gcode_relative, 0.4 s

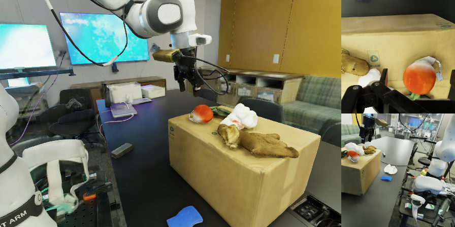R 548 122 406, 15 5 -99, -10 99 3, 89. Camera 242 -427 560, 36 87 -35, 92 -39 -4

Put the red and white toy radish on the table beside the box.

G91 G1 X41.6 Y13.1 Z-12.8 A-0.3 B0.6 C0.6 S88.6
